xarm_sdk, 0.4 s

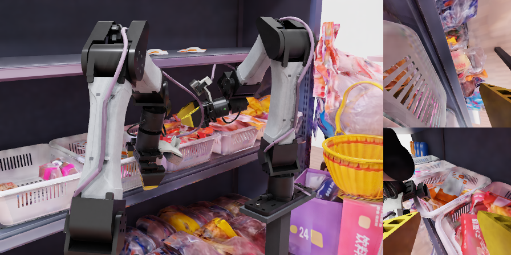R 324 -220 169, 53 82 -23, 84 -55 -2, 80. L 282 -35 51, 26 6 -96, -93 29 -23, 94. Camera -482 489 412, 71 -66 -25, -68 -73 0
right.set_servo_cartesian([323.5, -219.7, 169.3, -176.0, -76.5, 52.8])
right.set_gripper_position(716)
left.set_servo_cartesian([282.2, -35.3, 50.8, -166.5, 7.4, -105.4])
left.set_gripper_position(846)

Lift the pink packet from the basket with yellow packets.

right.set_servo_cartesian([323.4, -219.5, 169.5, -176.1, -76.6, 53.0])
right.set_gripper_position(719)
left.set_servo_cartesian([281.3, -26.9, 51.8, -166.5, 8.2, -105.0])
left.set_gripper_position(849)
